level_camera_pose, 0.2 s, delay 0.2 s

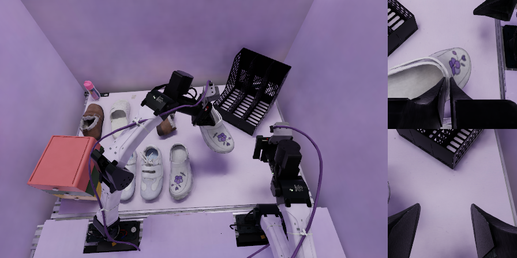R 256 693 358, 4 40 92, 100 -2 -3, 66. L 56 627 422, 89 46 -2, 6 -16 -99, 6. Camera 924, -2 85 53, 100 3 0
R564673339504540592600498497066 L514657355589546498506484401006

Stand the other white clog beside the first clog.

L513675341582533454465467413000
